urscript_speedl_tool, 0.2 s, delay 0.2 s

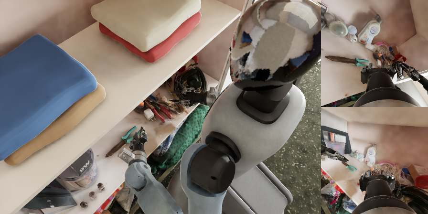R 58 975 723, -92 28 27, 20 -25 95, 42. L -105 1021 547, -6 45 89, 67 -64 37, 41. Camera 1124, 0 83 56, 100 0 0

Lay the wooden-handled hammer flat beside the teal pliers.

speedl(in_tool([-0.077, 0.233, -0.133, -0.48, -0.14, -0.02]), a=5) # right
rq_move(152) # right
speedl(in_tool([-0.005, 0.130, 0.219, 0.01, -0.37, 0.02]), a=5) # left
rq_move(153) # left
